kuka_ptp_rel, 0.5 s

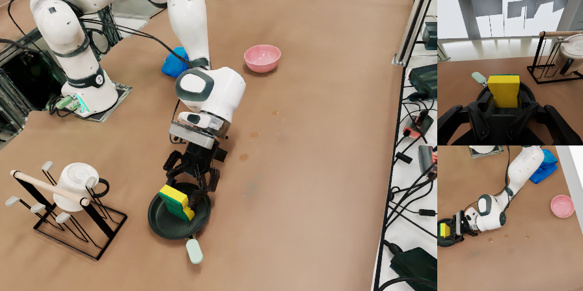R joints 55 77 -66 -120 11 148 99, 524 -303 54, -13 -86 -49, -99 15 1, 63. Camera 867 -608 730, -35 56 -75, 91 41 -13

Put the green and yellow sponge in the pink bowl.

PTP_REL {A1 0.09, A2 -0.11, A3 -0.15, A4 -0.07, A5 0.07, A6 -0.14, A7 -0.13}
GRIP(23.5)
